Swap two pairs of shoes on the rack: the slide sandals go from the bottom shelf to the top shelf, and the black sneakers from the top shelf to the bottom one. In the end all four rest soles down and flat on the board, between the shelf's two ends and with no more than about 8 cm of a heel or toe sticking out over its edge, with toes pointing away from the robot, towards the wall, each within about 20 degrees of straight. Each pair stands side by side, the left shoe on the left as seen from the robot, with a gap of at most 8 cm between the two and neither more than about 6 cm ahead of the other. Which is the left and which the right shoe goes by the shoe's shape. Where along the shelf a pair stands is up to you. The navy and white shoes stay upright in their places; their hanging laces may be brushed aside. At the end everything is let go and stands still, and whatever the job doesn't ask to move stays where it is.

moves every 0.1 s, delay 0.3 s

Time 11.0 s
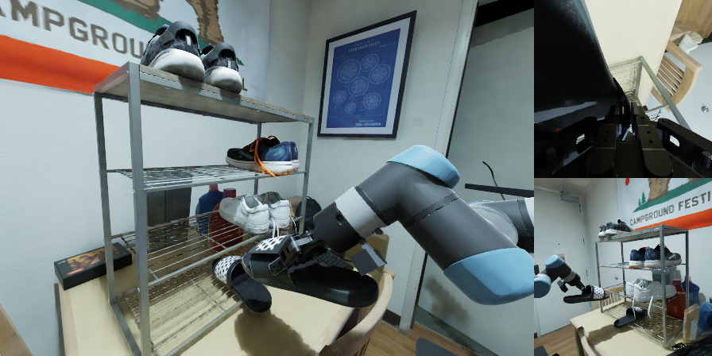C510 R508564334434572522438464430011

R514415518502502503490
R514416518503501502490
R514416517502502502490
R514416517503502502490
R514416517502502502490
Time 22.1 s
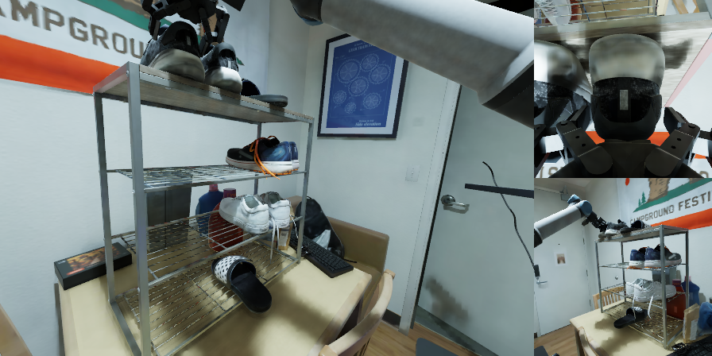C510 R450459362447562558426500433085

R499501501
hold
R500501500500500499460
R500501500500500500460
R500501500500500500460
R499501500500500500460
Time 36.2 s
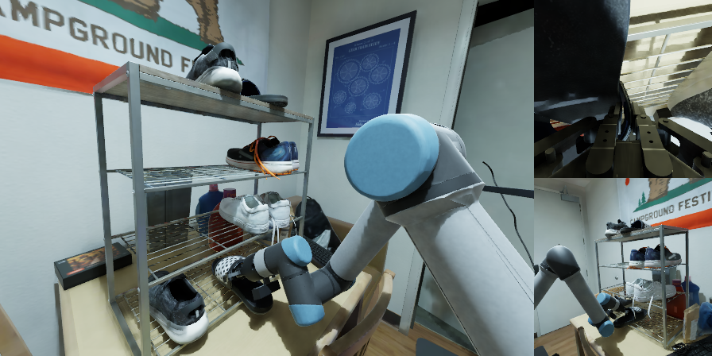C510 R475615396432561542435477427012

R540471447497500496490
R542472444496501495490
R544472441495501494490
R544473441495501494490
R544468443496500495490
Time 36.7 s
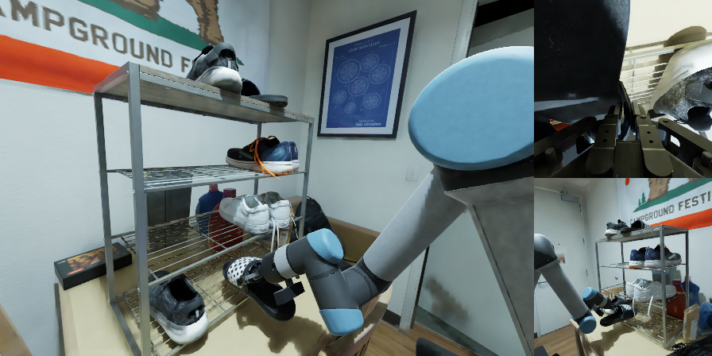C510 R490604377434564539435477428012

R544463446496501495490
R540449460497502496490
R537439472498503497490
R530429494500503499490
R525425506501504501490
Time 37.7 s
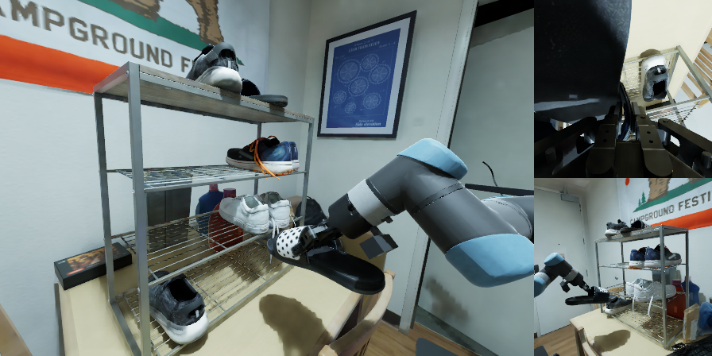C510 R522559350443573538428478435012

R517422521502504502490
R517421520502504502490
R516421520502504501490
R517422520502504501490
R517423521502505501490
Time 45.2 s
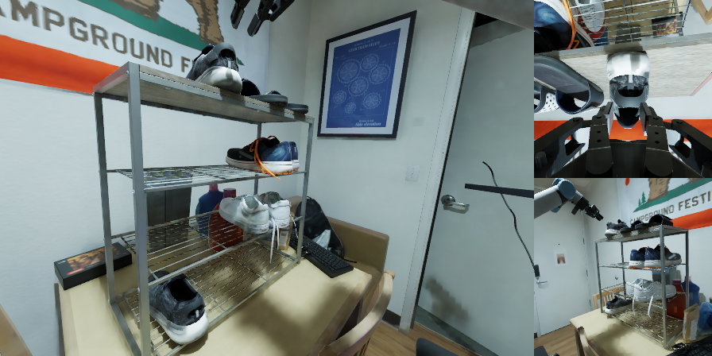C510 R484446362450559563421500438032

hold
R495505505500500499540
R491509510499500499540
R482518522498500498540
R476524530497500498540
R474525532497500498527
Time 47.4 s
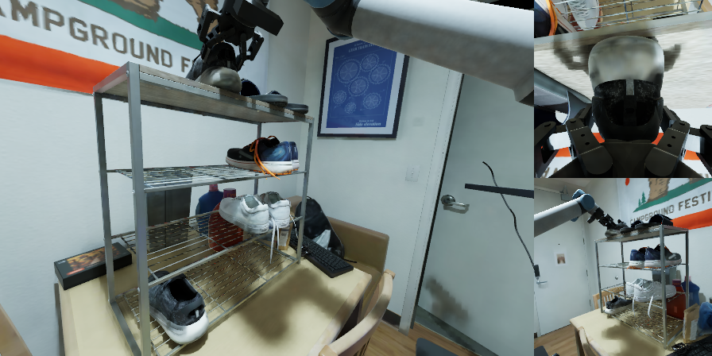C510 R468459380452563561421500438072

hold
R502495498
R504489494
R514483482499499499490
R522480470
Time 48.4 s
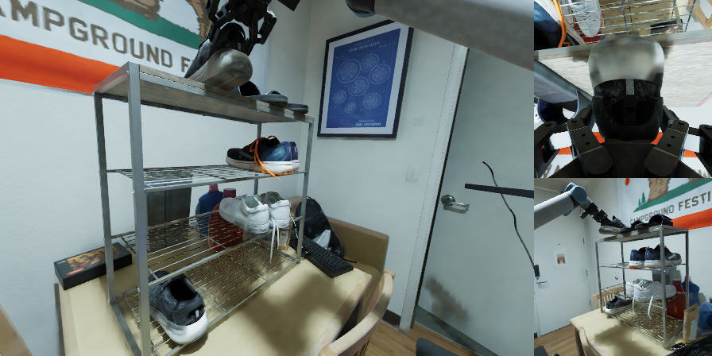C510 R475454371452565559422500437070

R551490438498496498490
R551492438497496497490
R552495438497496497490
R548516446497496497490
R544536454496496497490
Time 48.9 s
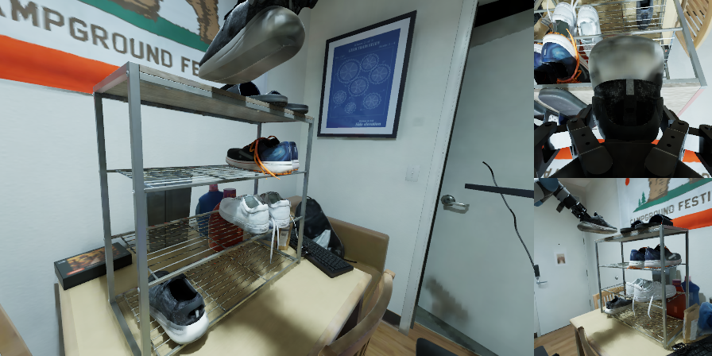C510 R497450344452569554426500433070

R529560475496497497490
R518569490497498497490
R508577504498499498490
R506577506498499498490
R504577508498499498490
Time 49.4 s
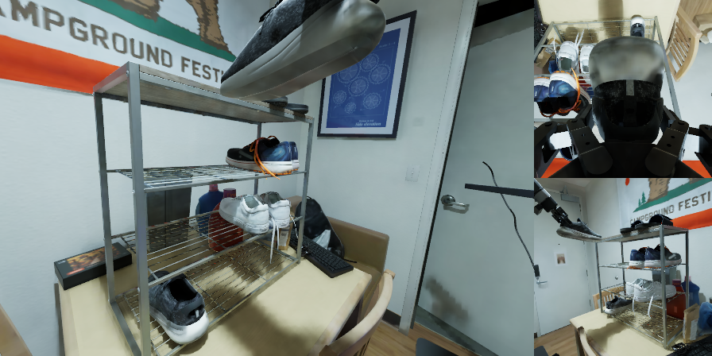C510 R517464323453575546430500428070

R504577507498499497490
R505577507498499498490
R505577508498499498490
R504577508498499498490
R504577508498499497490
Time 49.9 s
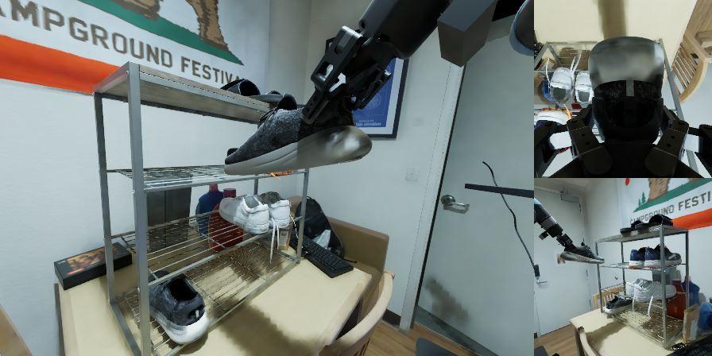C510 R519500326456579542431501427070

R504577508498499498490
R504578508498499498490
R503577508498499498490
R503576508498499498490
R501568511
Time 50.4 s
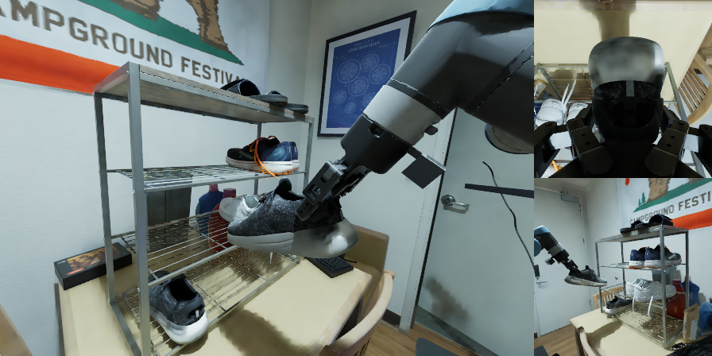C510 R521536330459583539432501426070

R500561512
R497547514
R496537513
R495523510
R497515507
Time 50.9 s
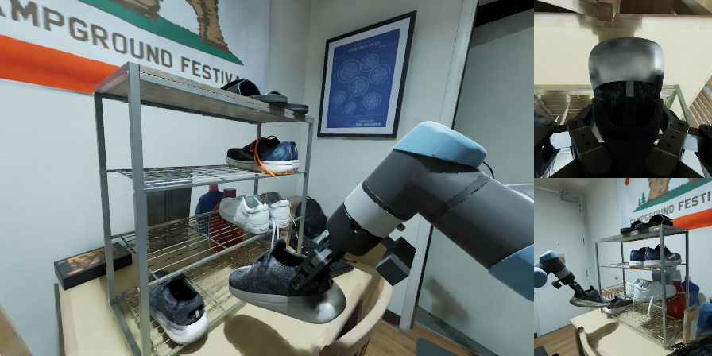C510 R522568334460584536433500426070

R498506503
R500502501
R500500500
hold
hold
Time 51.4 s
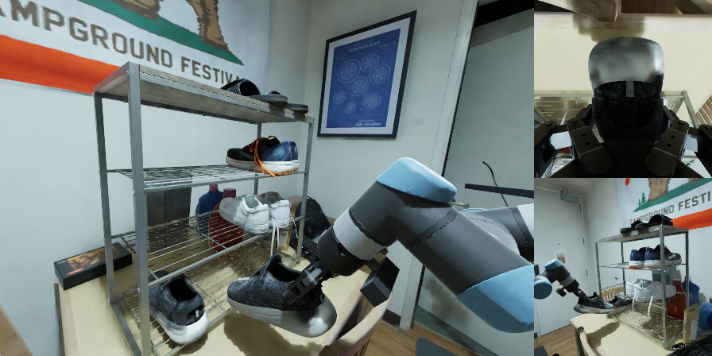C510 R520577338460584536433500426070

hold
R497504505502500501490
R494509510502500502490
R487522524504500504490
R482531535505500506490
R474540545507500507490
R470542548507500508490
R464539547506500508490
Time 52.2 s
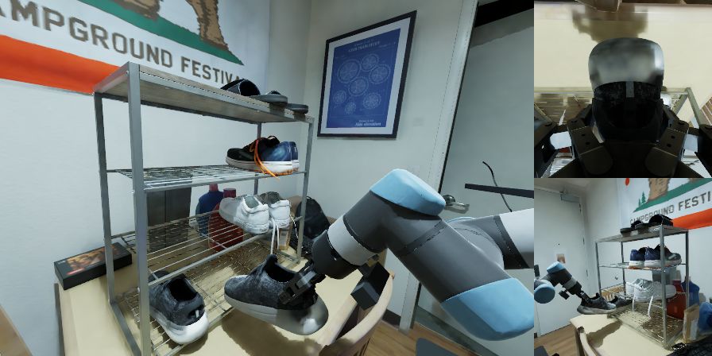C510 R517581343457581539433501426070

R461534545506500508490
R458526541506500507490
R457524539506500506490
R458518536505500505490
R459515534504500505490
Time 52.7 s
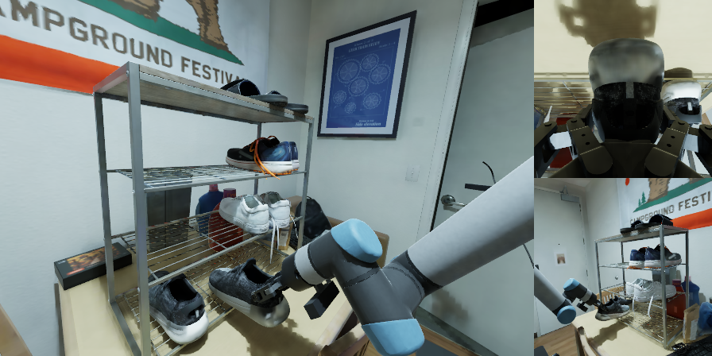C510 R504597362449572546433500426071

R462510532503500504490
R464509531503500504490
R469508526502500503490
R474510521
R483510513
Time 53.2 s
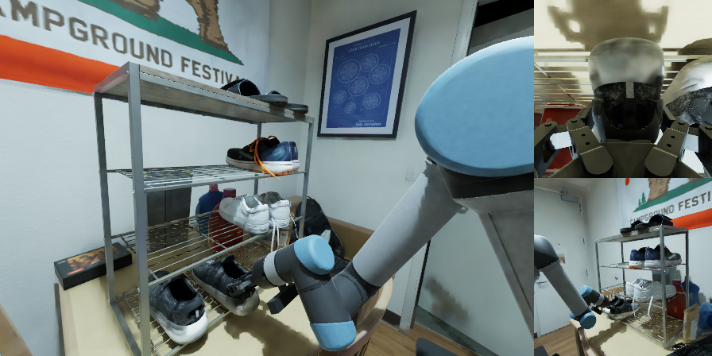C510 R485606380443564552433500426071

R489510508
R495507503
R497503501
hold
hold
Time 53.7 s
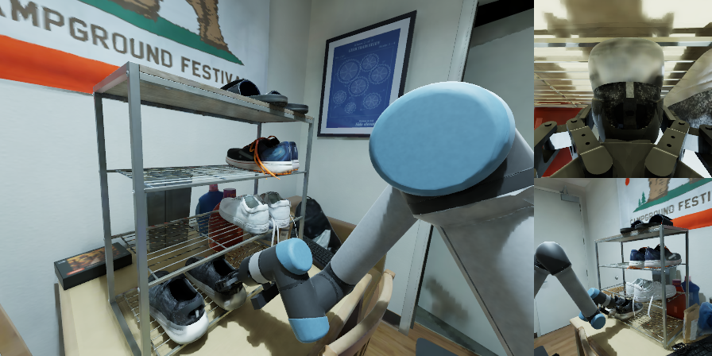C510 R476611387442562552433500426071

hold
R499499500501500501515
R499499500501500500514
R504497496500500500514
R508494493500500500511
R519486484
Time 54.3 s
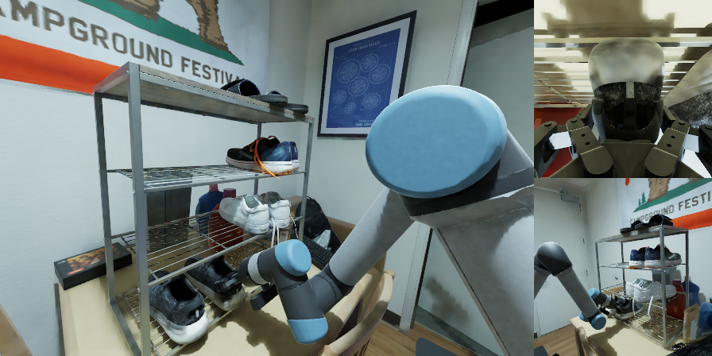C510 R476611387441561553433500426072

R527479478500500500500
R536473471
R538471469
R538472469500500499500
R537473470
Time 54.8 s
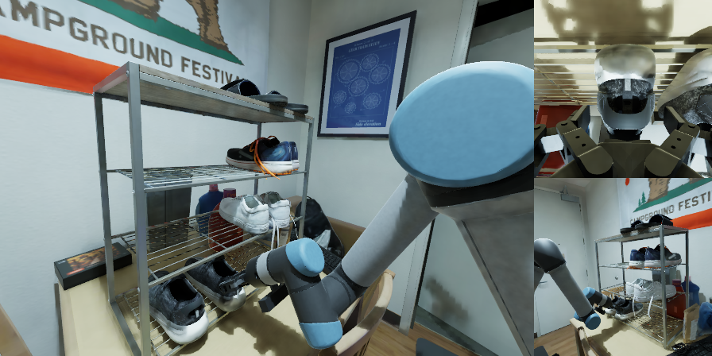C510 R483606381441562553433500426085

R531477475
R527481479
R518488486499500499500
R513492490
R506496496
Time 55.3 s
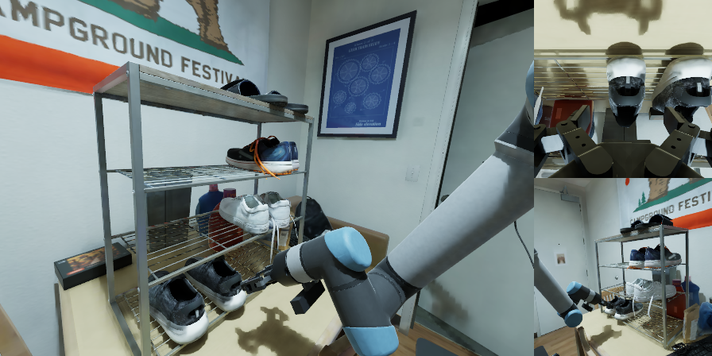C510 R498594368442562553433500426085

R503499498
hold
hold
hold
hold
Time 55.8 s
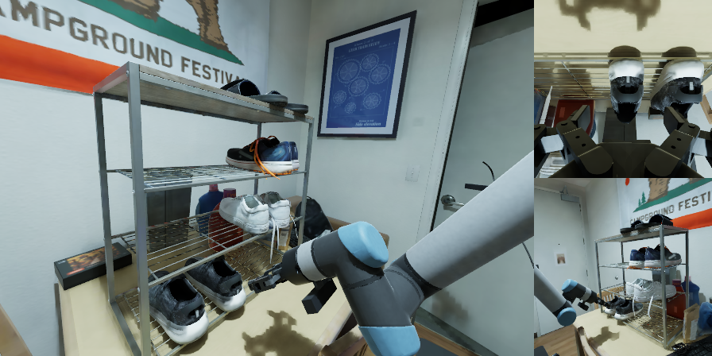C510 R502591364442563552433500426085

hold
hold
hold
hold
hold
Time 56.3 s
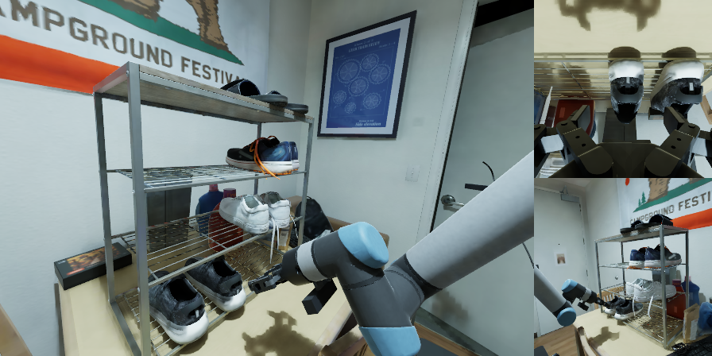C510 R502591364443563552433500426085

hold
hold
hold
hold
hold
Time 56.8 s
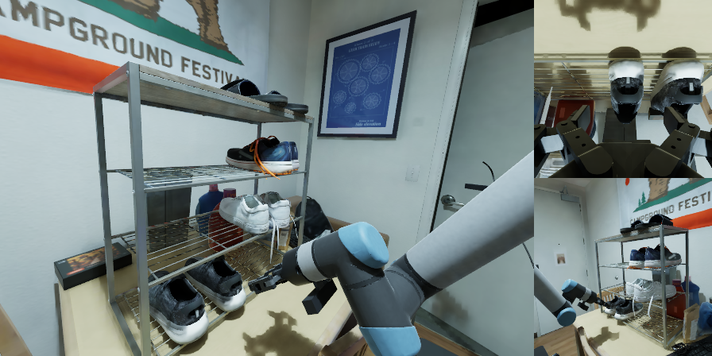C510 R502591364443563552433500426085

done
